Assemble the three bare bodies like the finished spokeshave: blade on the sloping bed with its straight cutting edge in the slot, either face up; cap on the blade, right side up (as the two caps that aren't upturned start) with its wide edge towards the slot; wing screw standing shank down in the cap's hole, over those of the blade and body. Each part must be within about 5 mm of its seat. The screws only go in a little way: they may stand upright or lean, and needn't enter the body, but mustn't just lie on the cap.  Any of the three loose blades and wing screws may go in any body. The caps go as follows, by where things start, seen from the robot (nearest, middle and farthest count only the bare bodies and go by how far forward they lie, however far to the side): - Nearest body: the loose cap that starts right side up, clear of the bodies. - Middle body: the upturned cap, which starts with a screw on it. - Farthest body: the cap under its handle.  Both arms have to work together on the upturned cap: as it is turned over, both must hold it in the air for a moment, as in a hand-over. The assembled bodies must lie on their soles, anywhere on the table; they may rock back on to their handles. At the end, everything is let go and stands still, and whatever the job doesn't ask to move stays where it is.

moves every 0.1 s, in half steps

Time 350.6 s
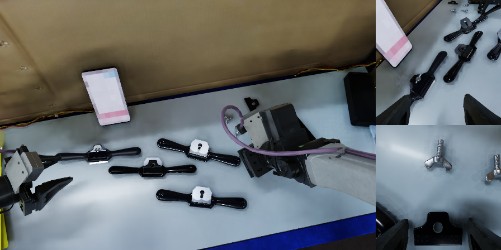C566 R538685314478590537586500552054 L436657294575544550556498417049

R500500498495500497495
R502500498495500497495
R502500498497500497491
R502500498497502497491
R502500498497502497491
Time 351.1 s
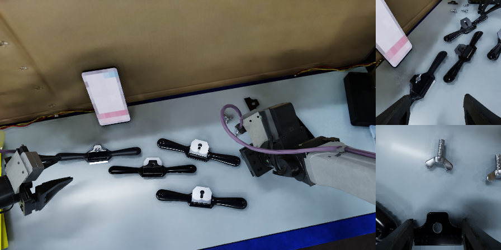C566 R538685314478591536585501552044 L436657294575544550556498417049

R502500498497502497491
R502500498497502497495
R502500498497502497495
R502490498497502497495
R502480498497500497506
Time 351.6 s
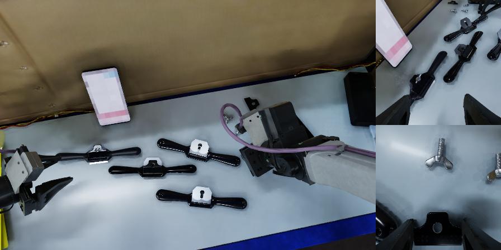C566 R538685314478591534585501552043 L436657294575544550556498417049

R500452498
R500426502
R488406497506506501500
R477402493508510502500
R460432467506522501500
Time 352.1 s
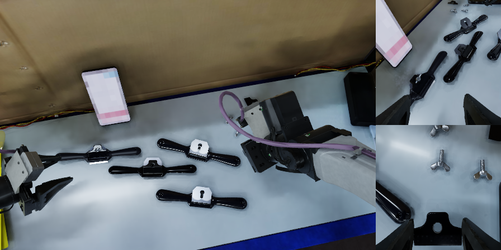C566 R537674312480592534586500550044 L436657294575544550556498417049

R447462450503532503500
R452480449503538503500
R456488447505546503500
R460490448508552502500
R459488452509550504500
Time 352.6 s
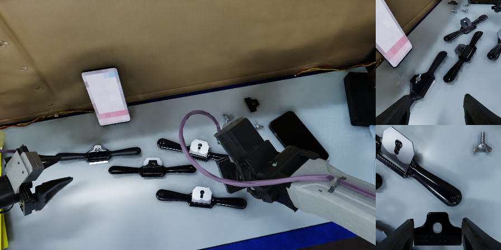C566 R524673300487592536593499537044 L436657294575544550556498417049

R459488454509552504500
R458488456511556505500
R457488462512554503500
R458486468511550505500
R470486479511546505500
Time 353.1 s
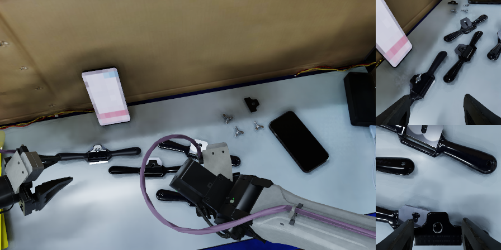C566 R514673289496591540599498515044 L436657294575544550556498417049

R479486483509540504500
R483486486510534502500
R486486489510528502500
R489486494510524502500
R491486496508520502500
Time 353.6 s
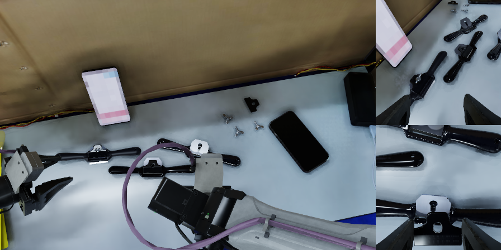C566 R509673285500591542600499501044 L436657294575544550556498417049

R493488496508518500500
R491486496508516500500
R489488495508514500500
R492486498508512500500
R497486503508510500500
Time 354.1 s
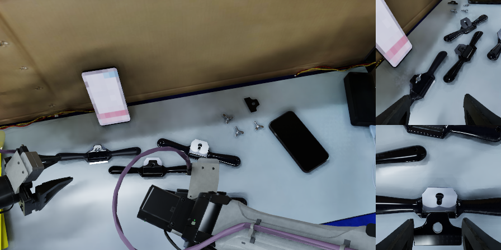C566 R507673282504591542600499494044 L436657294575544550556498417049

R501486506508508500500
R503488507508506500500
R500488508508504500500
R500488508508502500500
R498488508508502500500
R498488508508502500500
R498488508508502500500
R498488508508502500500
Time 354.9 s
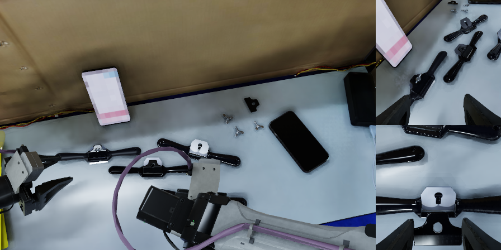C566 R507673282504590542600499492044 L436657294575544550556498417049

R498488508508502500500
R499488506506502499500
R499490506
R502494502
R502496500
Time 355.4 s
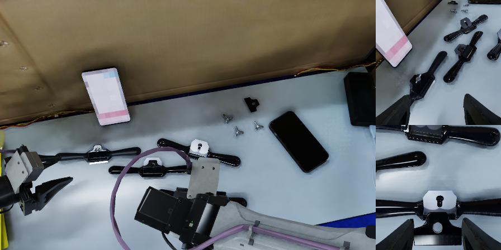C566 R507672283505589545600499492044 L436657294575544550556498417049

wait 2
R503504503498500502500
R505508503493500503500
R507516506489500502500
R507524506485500503500
R505528503485498503500
R504528499485496503500
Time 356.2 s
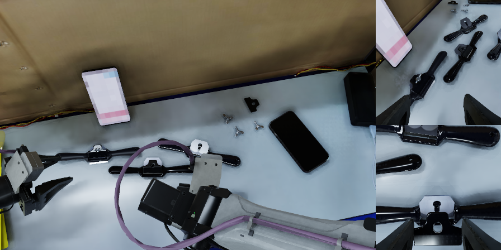C566 R508673285505591542599499489044 L436657294575544550556498417049

R501528496487496501500
R503530497489496502500
R503528497490496500500
R503524497492496500500
R503520497494496501500
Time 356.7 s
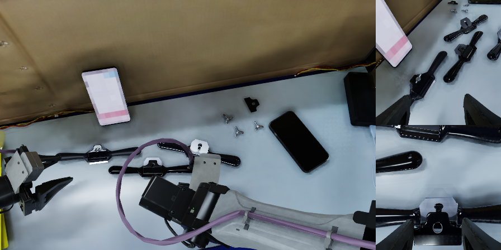C566 R508676285505592540599499490044 L436657294575544550556498417049

R503518497494496501500
R505516495494498501500
R508516493494498501500
R508516493494498501500
R508516493492498498500
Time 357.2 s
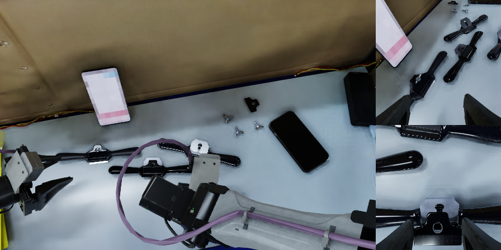C566 R507676285504592540600499490044 L436657294575544550556498417049

R508514493494498499500
R507512495494498501500
R505510495494498501500
R505510495494498501500
R505510495494498501500
R505510495494498501500
R503510495494498501500
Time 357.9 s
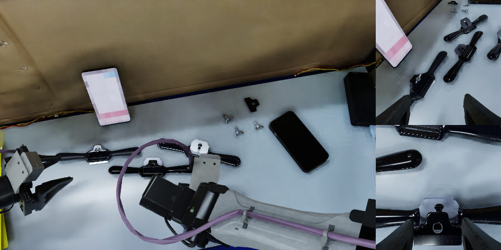C566 R508677285505592539600499490044 L436657294575544550556498417049

R505510495
R505510495
R505508497
R505508497
R505510495
R505508497
R505508497
R505510495
R503508497
R505508495
R505508495
R503508497
R503508497
R503512497
R503514497
R505520497
R505526497
R506526501
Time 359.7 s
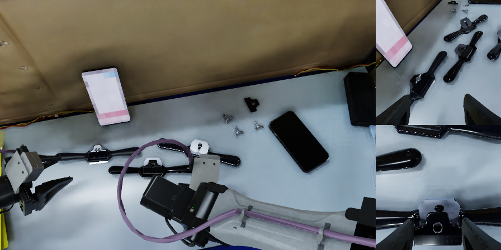C566 R507678285504592539600499490044 L436657294575544550556498417049

R507524506
R506520510
R506520511
R506520510
R506520510
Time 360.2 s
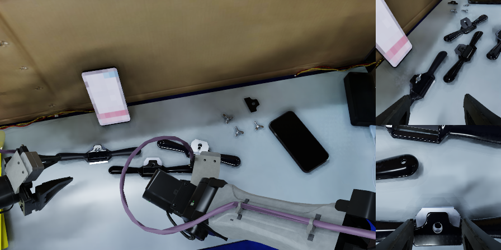C566 R508681288505592538599499490044 L436657294575544550556498417049

R505518505
R503516503
R504514499
R505512497
R505510497
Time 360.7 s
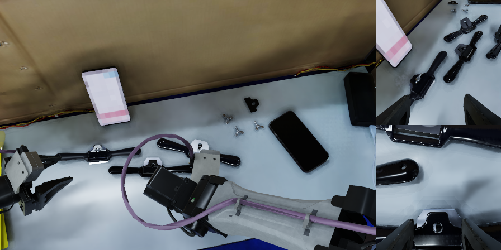C566 R508682289505592538599499490044 L436657294575544550556498417049

R505510495
R505510495
R505510495
R505510495
R505510495
R505510495
R505508497
